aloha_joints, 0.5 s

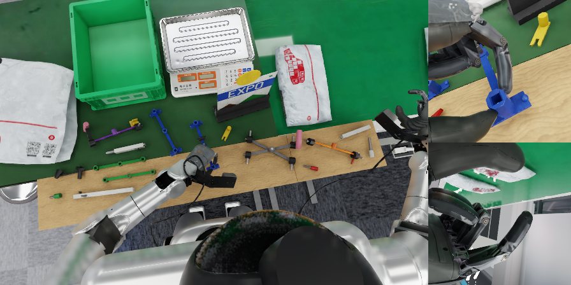R joints 1 -41 -24 -71 46 -10 -23, 386 -626 230, 66 -7 -74, 63 -47 61, 41, tips 70 131 113, 69 153 133, 26 100 80, 23 99 84, 8 124 87. L joints -28 8 -67 -78 -37 -20 19, 276 -1 54, -13 -21 -97, -86 51 0, 17, tips 38 -136 105, 22 -134 144, -11 -109 87, -17 -111 85, -26 -133 88. Camera 155 10 1008, 22 -3 -98, -13 -99 0
[-0.495, 0.137, -1.165, -1.357, -0.654, -0.354, 0.332, 0.16, 0.038, -0.136, 0.105, 0.022, -0.134, 0.144, -0.011, -0.109, 0.087, -0.017, -0.111, 0.085, -0.026, -0.133, 0.088, 0.015, -0.713, -0.416, -1.235, 0.809, -0.180, -0.394, 0.40, 0.070, 0.131, 0.113, 0.069, 0.153, 0.133, 0.026, 0.100, 0.080, 0.023, 0.099, 0.084, 0.008, 0.124, 0.087]

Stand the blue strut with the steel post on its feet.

[-0.571, 0.214, -1.215, -1.342, -0.668, -0.379, 0.111, 0.00, 0.038, -0.136, 0.105, 0.022, -0.134, 0.144, -0.011, -0.109, 0.087, -0.017, -0.111, 0.085, -0.026, -0.133, 0.088, 0.015, -0.713, -0.416, -1.235, 0.809, -0.180, -0.394, 0.38, 0.070, 0.130, 0.113, 0.069, 0.153, 0.133, 0.026, 0.100, 0.080, 0.023, 0.099, 0.084, 0.008, 0.124, 0.087]
